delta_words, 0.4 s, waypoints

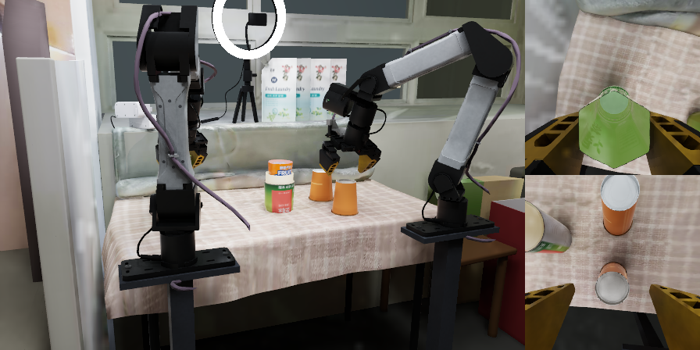R 217 237 1114, -16 92 35, 92 1 39, 94. L -209 216 1064, -22 91 35, 83 0 55, 56. Camera 353, 0 22 98, 100 0 0

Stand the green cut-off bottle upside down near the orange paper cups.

R left 21 up 59 away 30 tipnear 5 tipleft 15 open 1 L right 48 up 61 away 24 tipaway 9 cw 2 tipright 15 close 2
